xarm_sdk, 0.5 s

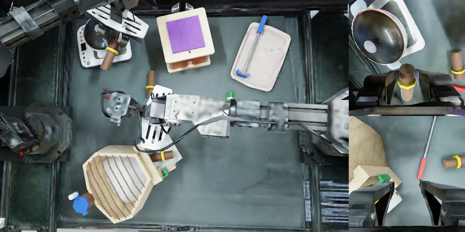R 29 89 134, -5 35 -93, 97 -21 -13, 40. L 257 199 138, -15 33 -93, -36 -90 -26, 25. Camera -1 5 702, 9 3 -100, 0 -100 -3
right.set_servo_cartesian([29.3, 89.0, 133.7, -172.1, -19.3, 75.0])
right.set_gripper_position(525)
left.set_servo_cartesian([257.2, 199.0, 137.7, -164.3, 14.5, -17.8])
left.set_gripper_position(332)

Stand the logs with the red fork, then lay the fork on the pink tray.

right.set_servo_cartesian([59.6, 110.5, 94.2, -177.8, -16.0, 66.0])
right.set_gripper_position(532)
left.set_servo_cartesian([261.7, 198.1, 141.6, -164.3, 13.4, -17.4])
left.set_gripper_position(4)
